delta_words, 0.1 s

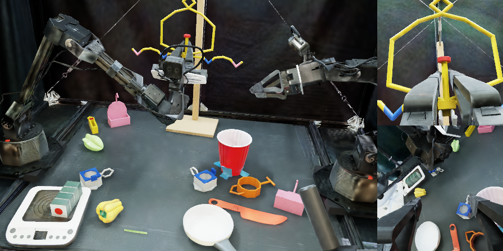R 181 336 809, -92 34 19, 35 51 79, 63. L 3 273 986, 16 -70 70, 98 1 -21, 8. Camera 618, 2 47 88, 100 -4 0

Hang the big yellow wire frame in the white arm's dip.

R right 0 L right 1 up 10 away 4 cw 1 tipright 1 close 8
